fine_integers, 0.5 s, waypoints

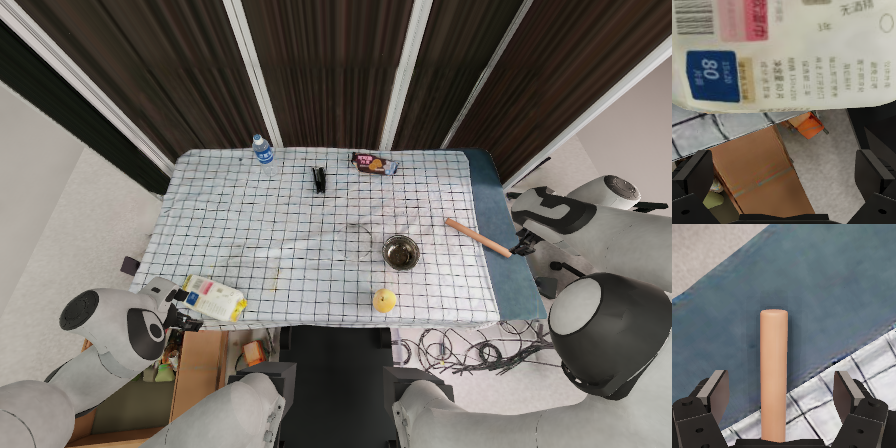R 484 -572 112, -1 -1 -100, -84 54 0, 64. L 216 461 98, 1 -1 -100, -32 -95 1, 85. Camera 192 0 874, 41 3 -91, 4 -100 -2
48431,-57227,11216,15092,-27458,50,6370,21560,46052,9837,30883,-5157,143,8500

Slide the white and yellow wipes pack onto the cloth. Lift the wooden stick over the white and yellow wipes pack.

49232,-57353,10293,15261,-27522,-68,6400,21539,46692,9782,30984,-5067,26,8500
